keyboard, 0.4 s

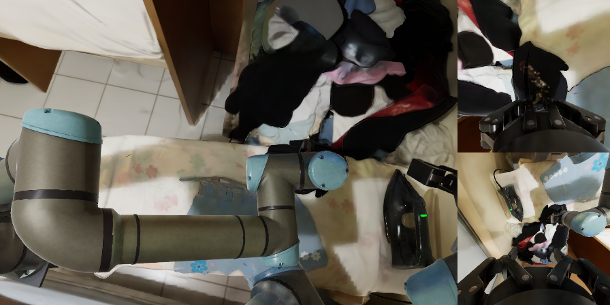R 362 562 122, 13 88 45, -96 -1 29, 88. L 200 935 222, 3 97 26, -17 26 -95, 23. Camera 984, 0 96 27, 100 0 0

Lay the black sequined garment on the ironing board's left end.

L> a3 r24 s3 x23
